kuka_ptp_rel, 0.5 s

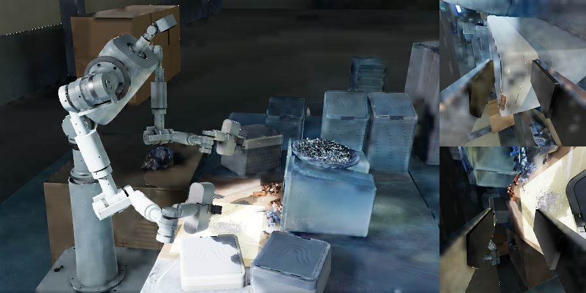R joints 149 -91 -35 -88 56 125 -3, 415 -346 187, 34 87 -34, -14 -31 -94, 48. L joints -131 -102 142 -92 77 116 5, 458 337 178, 43 82 -38, -22 -32 -92, 44. Camera 570 -1774 921, -10 93 -34, 99 10 0

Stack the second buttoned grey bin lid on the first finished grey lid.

R: GRIP(48.2)
L: PTP_REL {A1 -4.12, A2 0.57, A3 4.20, A4 -4.49, A5 -1.82, A6 6.80, A7 6.17}
L: GRIP(44.7)
